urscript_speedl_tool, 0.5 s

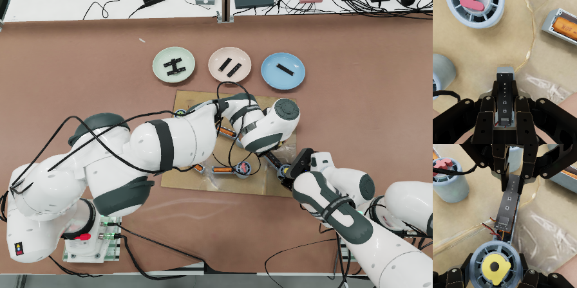R 243 996 236, -41 85 33, 62 0 79, 60. L 173 971 317, 0 100 1, 77 -1 64, 20. Camera 1037, -3 94 34, 100 3 0

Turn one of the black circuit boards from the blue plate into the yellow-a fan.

speedl(in_tool([-0.002, 0.000, 0.003, 0.00, 0.00, 0.00]), a=5) # right
rq_move(198) # right
speedl(in_tool([0.000, -0.001, 0.001, 0.00, 0.00, 0.00]), a=5) # left
rq_move(255) # left
